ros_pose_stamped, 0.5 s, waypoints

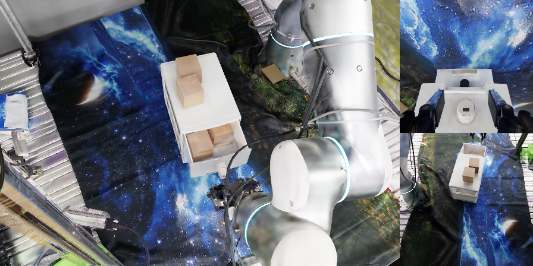R 430 337 153, -12 -55 -83, 98 -21 0, 51. Camera 645 553 1000, -24 -40 -89, -88 48 2
pose: {position: {x: 0.4304, y: 0.3368, z: 0.1535}, orientation: {x: 0.743, y: 0.601, z: -0.230, w: 0.186}}
gripper: {position: 0.0512}

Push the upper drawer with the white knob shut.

pose: {position: {x: 0.4272, y: 0.3100, z: 0.1435}, orientation: {x: 0.742, y: 0.602, z: -0.229, w: 0.186}}
gripper: {position: 0.0517}
